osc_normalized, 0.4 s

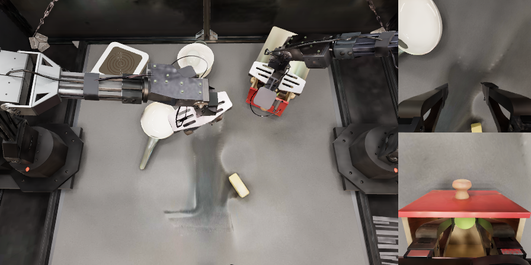R 193 -192 38, 0 0 -100, 43 90 0, 30. L 61 17 109, 11 1 -99, 42 -91 3, 44. Camera -202 1 766, 35 3 -94, 1 -100 -3

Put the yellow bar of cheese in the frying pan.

[0.002, 0.003, 0.014, 0.000, 0.000, 0.000, 1.00, -0.305, -0.172, -0.004, -0.015, 0.051, 0.066, -0.69]
